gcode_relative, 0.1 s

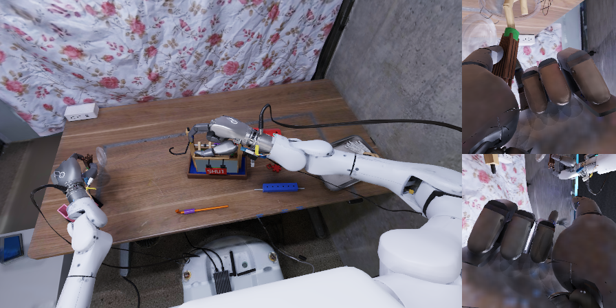R 453 68 335, 1 86 -51, -83 -27 -48, 28, tips -46 -136 236, -45 -174 240, -20 -140 138, -1 -141 133, 16 -150 128. L 594 475 145, 60 1 -80, 43 84 34, 7, tips -77 155 208, -83 182 217, -43 153 124, -25 150 119, -9 162 112. Camera 41 38 878, 56 -10 -83, -18 -98 0

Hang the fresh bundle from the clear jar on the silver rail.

T1 G91 G1 X0.0 Y0.0 Z0.0 A0.0 B0.0 C0.0 S30.5
T2 G91 G1 X0.1 Y-0.3 Z12.9 A0.0 B0.0 C0.0 S0.0
